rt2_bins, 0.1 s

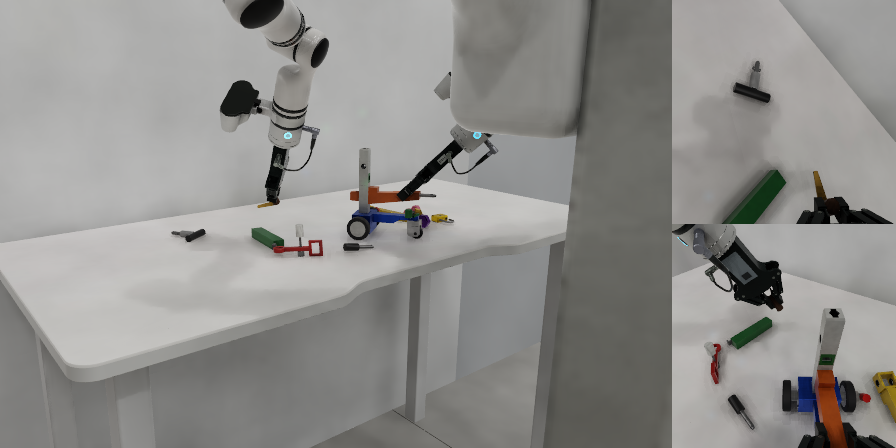R 288 -63 87, 59 38 -71, 54 -84 0, 18. L 454 123 84, 53 -20 -82, 52 -69 51, 12. Camera -465 763 318, 73 -63 -26, -65 -76 0

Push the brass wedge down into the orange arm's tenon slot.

0 128 128 128 128 128 128 255 125 125 130 118 131 137 255
